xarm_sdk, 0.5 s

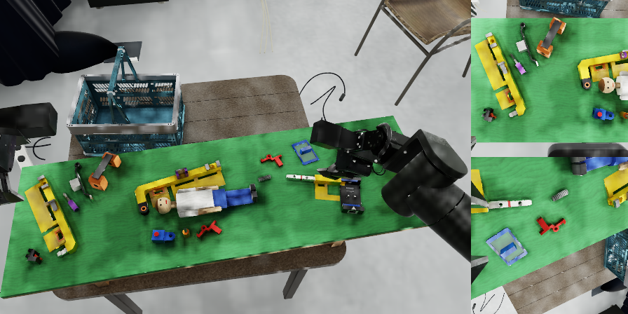R 559 -245 234, 49 28 -82, 85 -37 38, 53. L 540 356 366, 9 -8 -99, -100 0 -9, 107. Camera 143 37 937, 54 -9 -84, -17 -99 0
right.set_servo_cartesian([558.5, -245.5, 234.3, 155.2, -24.9, 77.5])
right.set_gripper_position(422)
left.set_servo_cartesian([540.1, 356.1, 366.0, -174.6, -4.6, -90.5])
left.set_gripper_position(850)

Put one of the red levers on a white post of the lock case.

right.set_servo_cartesian([573.1, -194.9, 220.5, 149.9, -53.2, 63.2])
right.set_gripper_position(495)
left.set_servo_cartesian([540.0, 356.0, 365.8, -174.6, -4.7, -90.5])
